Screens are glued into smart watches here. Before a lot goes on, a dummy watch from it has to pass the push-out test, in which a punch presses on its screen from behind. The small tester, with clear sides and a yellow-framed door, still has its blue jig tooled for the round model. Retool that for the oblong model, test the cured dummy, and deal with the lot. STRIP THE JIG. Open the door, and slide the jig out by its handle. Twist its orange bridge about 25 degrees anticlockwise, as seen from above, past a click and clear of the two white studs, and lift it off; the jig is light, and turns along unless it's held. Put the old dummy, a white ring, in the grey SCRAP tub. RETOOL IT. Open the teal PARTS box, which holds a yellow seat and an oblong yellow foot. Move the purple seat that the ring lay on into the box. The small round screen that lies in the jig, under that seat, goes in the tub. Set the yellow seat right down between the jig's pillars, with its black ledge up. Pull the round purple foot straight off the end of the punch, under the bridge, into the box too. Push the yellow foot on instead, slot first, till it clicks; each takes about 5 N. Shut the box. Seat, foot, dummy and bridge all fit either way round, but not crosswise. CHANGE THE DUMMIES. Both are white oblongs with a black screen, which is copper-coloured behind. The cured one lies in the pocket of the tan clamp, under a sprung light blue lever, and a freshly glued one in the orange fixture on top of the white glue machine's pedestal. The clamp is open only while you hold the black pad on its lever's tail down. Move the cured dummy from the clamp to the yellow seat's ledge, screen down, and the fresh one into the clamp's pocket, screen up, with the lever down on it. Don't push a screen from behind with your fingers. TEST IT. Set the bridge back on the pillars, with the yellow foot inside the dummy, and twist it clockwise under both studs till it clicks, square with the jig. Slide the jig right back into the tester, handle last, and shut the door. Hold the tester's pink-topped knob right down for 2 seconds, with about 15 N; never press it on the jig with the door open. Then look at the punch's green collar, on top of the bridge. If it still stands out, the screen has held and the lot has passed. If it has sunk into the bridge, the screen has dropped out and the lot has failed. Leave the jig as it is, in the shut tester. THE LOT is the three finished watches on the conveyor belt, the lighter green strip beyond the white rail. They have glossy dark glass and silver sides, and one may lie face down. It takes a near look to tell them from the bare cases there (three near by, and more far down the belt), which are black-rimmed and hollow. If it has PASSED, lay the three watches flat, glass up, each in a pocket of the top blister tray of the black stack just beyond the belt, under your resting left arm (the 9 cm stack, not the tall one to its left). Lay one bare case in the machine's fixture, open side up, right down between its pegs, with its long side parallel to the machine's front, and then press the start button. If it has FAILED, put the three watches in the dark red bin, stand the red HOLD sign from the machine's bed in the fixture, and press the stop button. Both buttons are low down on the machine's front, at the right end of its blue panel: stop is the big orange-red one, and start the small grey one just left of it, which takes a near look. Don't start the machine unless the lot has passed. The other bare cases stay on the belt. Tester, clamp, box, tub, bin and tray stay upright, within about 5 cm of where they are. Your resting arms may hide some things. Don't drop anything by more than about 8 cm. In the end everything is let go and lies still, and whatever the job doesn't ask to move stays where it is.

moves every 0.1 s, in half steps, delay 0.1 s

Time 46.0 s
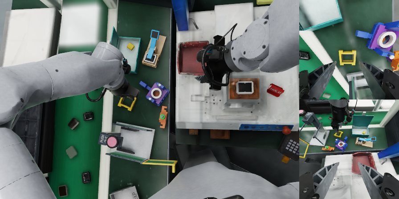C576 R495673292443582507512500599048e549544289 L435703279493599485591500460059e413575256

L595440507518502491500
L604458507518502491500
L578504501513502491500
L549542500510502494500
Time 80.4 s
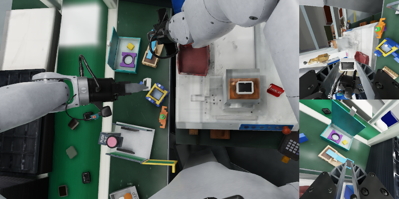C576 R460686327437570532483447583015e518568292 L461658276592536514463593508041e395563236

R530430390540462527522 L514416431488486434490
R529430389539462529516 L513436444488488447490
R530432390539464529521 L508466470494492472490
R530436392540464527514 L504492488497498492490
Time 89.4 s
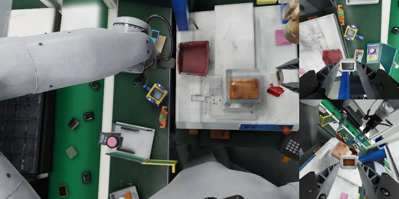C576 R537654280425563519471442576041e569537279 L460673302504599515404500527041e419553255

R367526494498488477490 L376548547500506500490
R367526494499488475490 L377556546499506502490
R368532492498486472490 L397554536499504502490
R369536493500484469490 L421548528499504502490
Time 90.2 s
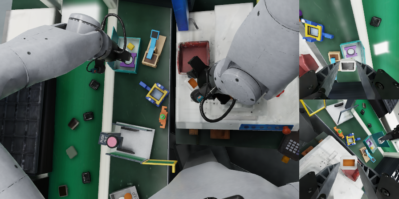C576 R487675282462591514438464569041e522540281 L432687313505599514406500534041e413564254

R386570501504482457490
R385568503504484457490
R399570505504486462490
R410570506504488466490e431602481
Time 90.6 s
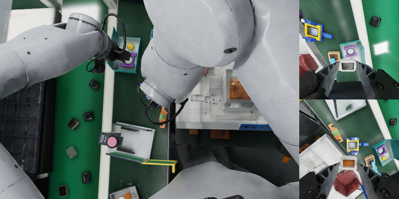C576 R465691281491599514422484561041e500554277 L432687313505599515406500534041e413564254

R451568504502494479490e472594506
R479564503
R507552508
R509538513
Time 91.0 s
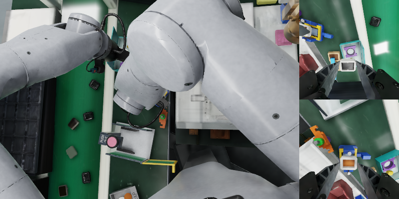C576 R458704280498599515419490558041e493570276 L432687313505599515406500534041e413564254

R506514514e519524521
R507496517e521508521
R507490517498506499490
R508488520
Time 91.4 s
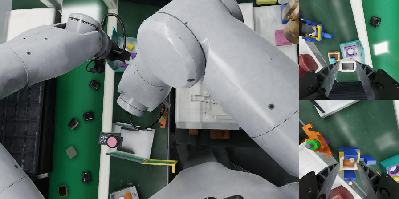C576 R458709280498599515419490558041e495576278 L432687313505599515406500534041e413564254

R507488517
R509488518
R504492513
R504496509
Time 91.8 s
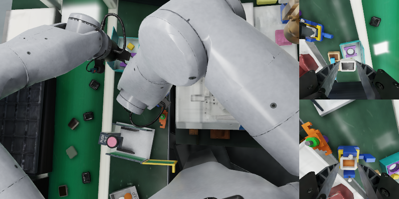C576 R459708281499599515420490559041e495575278 L432687313505599515406500534041e413564254

R502498505
R501498503
hold
hold
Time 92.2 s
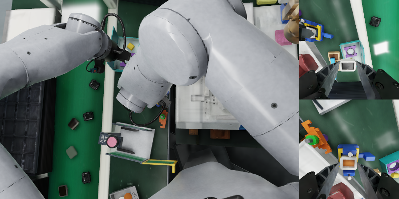C576 R459707282499599515420490559041e495575278 L432687313505599515406500534041e413564254

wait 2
R496502498
R493502496
R495506497
R497510496e523526521
R499512497e531532527
R501514494
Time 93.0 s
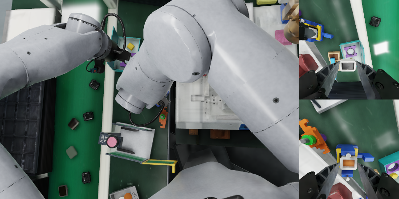C576 R458709282499599516419490558041e497577280 L432687313505599515406500534041e413564254

R502510492
R501504489
R499504493491500500490e526520520
R500506496480498499490e535524524
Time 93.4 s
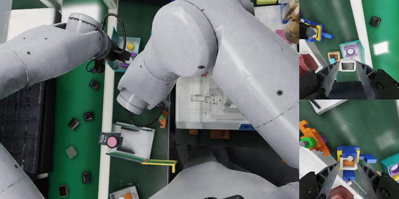C576 R458710281500599514419491558041e499580282 L432687313505599515406500534041e413564254

R500508504478504500490
R498506508479502501490
R499504506490500502490
R501502507
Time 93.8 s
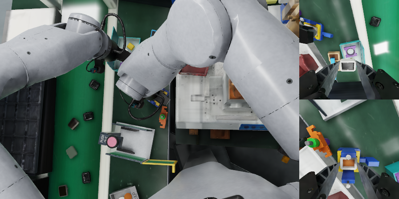C576 R458711281499600500420500559041e504583285 L432687313505599515406500534041e413564254

hold
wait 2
R501502498500500500514
R501502498500500500509
R501482498500500500507
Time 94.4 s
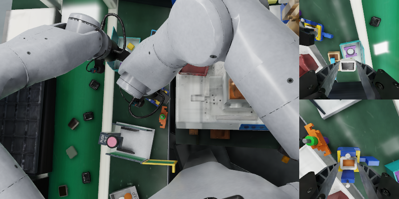C576 R458711281499600500420500559049e505582285 L432687313505599515406500534041e413564254

R500462500
R499436506e525456517
R503422508e532444521
R528444547501520516482
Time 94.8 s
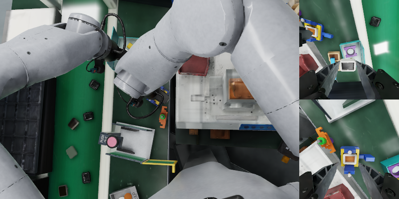C576 R459700281500600500419500559049e511577289 L432687313505599515406500534041e413564255

R554472589504538529482
R563490615503546530473 L536536487
R552496620504546533481 L571574475
R528498623504546533481 L598594462
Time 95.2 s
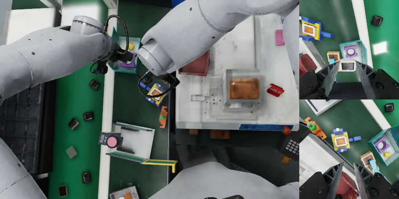C576 R466696299480598505437483576020e527573295 L435692313504599516406498533041e414567256

R512500623502548532489e564524510 L596592461
R482498625503546535491e536534504 L558554478
R468500623504544531500 L522518491
R460500594504538527500 L502498505
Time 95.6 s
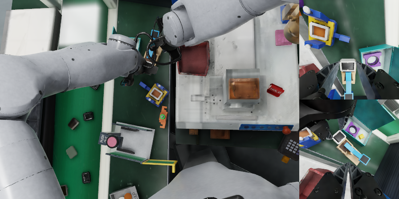C576 R464695327458589519476468592000e539579297 L449706307505599514406500534041e420578260

R459502569503528521500 L503498504
R477504533501514512500 L504498502
R491502509500504504500 L504498502
hold
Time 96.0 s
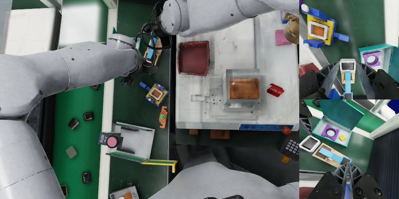C576 R459696336453584526490465593000e539585297 L449706307505599514406499534041e420578260

hold
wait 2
Re476480499
Re452464498
R499496506e440458495
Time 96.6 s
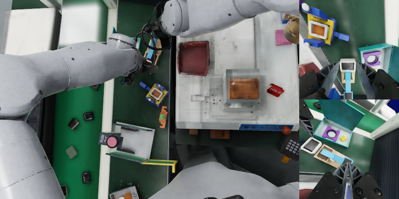C576 R459696335452584525492467594000e536584297 L449706307505599514406500534041e420577260

R499496506e434458489
R501496507e426460483
R501492512e420460478
R502490514e416464471
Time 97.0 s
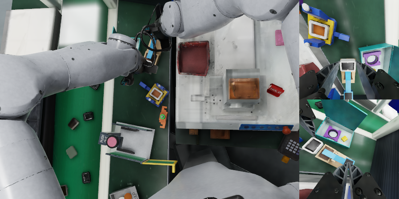C576 R458697334452584524490467594000e526578295 L449706307505599514406500534041e420577260

R504490515e412468465
R503490517
R503488517
R501488516503504504500
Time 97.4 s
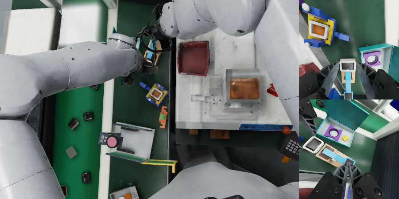C576 R459697334453585525489467594000e516574292 L449706307505599514406500534041e420577260

R501492512
R501496507
R500496504
R500498504
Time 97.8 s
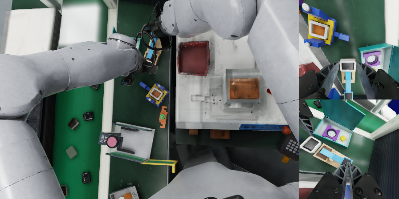C576 R459696335452584526490466593000e514573291 L449706307505599514406500534041e420577260

hold
hold
hold
hold
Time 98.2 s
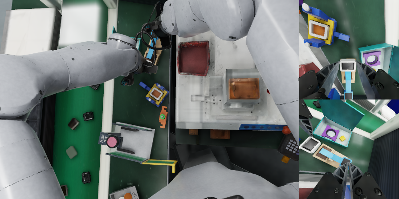C576 R459696335452584526490466593000e514574291 L449706307505599514406500534041e420577260

R504516502
R505534503
R509552504
R508560511
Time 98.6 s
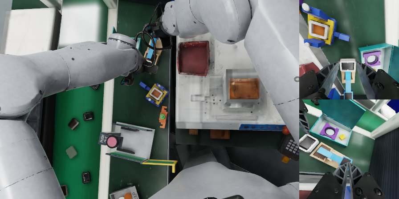C576 R459701337452583526491465593000e514579291 L449706307505599514406500534041e420578260

R506550505 L503510504506500492490
R506542496 L503518508511500483490
R503524495 L498524508509498482490
R504512493 L498522517510498485490
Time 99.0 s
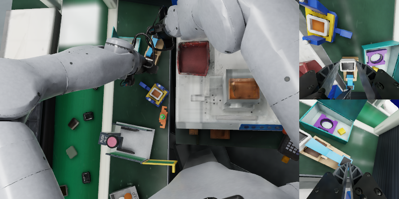C576 R460708339452583527491465593000e514586290 L451708309514597521406507534041e418580259

R504506493 L502516523506498492490
R504506493 L503510526
R504506493 L507502526
R504506493 L507502521
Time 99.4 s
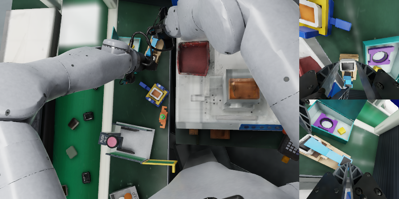C576 R460708339452583527491465593000e514587290 L452710313518596523406509534041e418584259

R504506493 L501502512
R504506493
R504506493
R504506493
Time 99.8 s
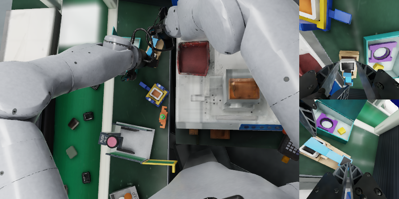C576 R460708339452583527491465593000e514587290 L452710316518596523406509534041e419585259

R504506493
R504506493
R504506493
R504506493
R504506493
R504506493
R504506493
R504506493
R504506493
R504506493 L498502499
R504506493
R504506493 L498506499
R504506493 L498510499
R504506493 L496508498
R504506493 L495504497
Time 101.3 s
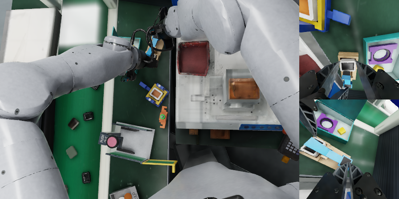C576 R460708339452583527491465593000e514587290 L452711315518596523406509534041e420585259

R504506493 L496502498494500508490
R504506493 L498504499490500515490
R504506493 L502504501488502519490
R504506493 L504506502488500519490
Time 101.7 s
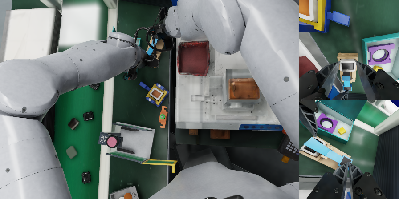C576 R460708339452583527491465593000e514587290 L452712315511598519406504533041e423586261

R504506493 L502504501495500511490
R504506493
R504506493
R504506493
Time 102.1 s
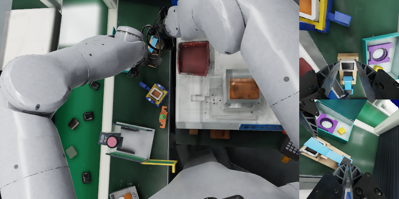C576 R460708339452583527491465593000e514586290 L452712315505599515406500533041e427586262

R504506493
R504506493
R504506493
R504506493
R504506493
R504506493
R504506493
R504506493
R504506493
R502490492
R503472490
R501450485
R499434479
